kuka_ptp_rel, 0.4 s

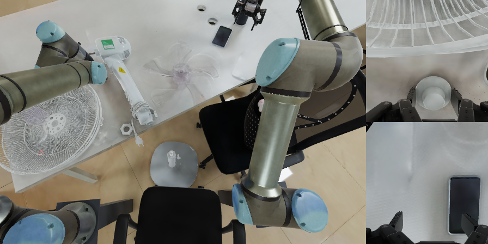R joints 80 -37 41 -95 -91 20, 837 -399 120, 0 0 -100, 49 87 0, 87. L joints 77 -60 103 -144 -96 27, 651 337 16, 15 -14 -98, 65 76 0, 56. Camera 92 2 767, 35 -7 -93, -9 -100 4

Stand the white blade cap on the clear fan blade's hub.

R: GRIP(87.6)
L: PTP_REL {A1 0.63, A2 -8.17, A3 -1.84, A4 10.09, A5 -0.10, A6 0.63}
L: GRIP(15.2)
